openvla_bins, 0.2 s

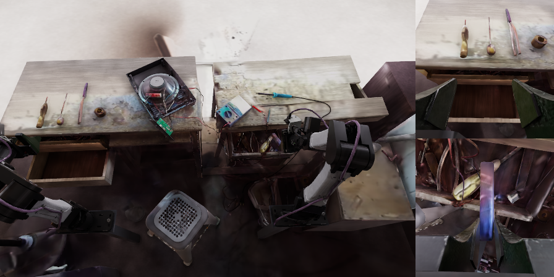R 348 38 1089, -31 -8 95, 94 -17 29, 21. L -697 1 894, -5 -74 68, 100 -5 1, 87. Camera 933, 0 -47 -88

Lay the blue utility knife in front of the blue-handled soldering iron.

129 116 105 139 132 129 0 128 128 128 128 128 128 254
